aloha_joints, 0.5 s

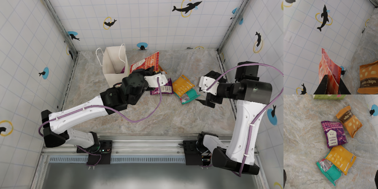R joints -13 60 91 -94 -39 -87, 182 -237 349, 49 53 -69, 87 -26 42, 96. L joints -68 77 77 -13 -38 48, 255 -25 404, 87 -46 -17, -39 -44 -81, 8. Camera -174 0 943, 49 3 -87, 1 -100 -3
[-1.185, 1.342, 1.350, -0.230, -0.657, 0.833, 0.08, -0.232, 1.055, 1.588, -1.638, -0.688, -1.517, 1.00]

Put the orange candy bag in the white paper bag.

[-0.975, 1.296, 1.707, -0.825, -0.584, 0.514, 0.00, -0.232, 1.055, 1.588, -1.638, -0.688, -1.517, 1.00]
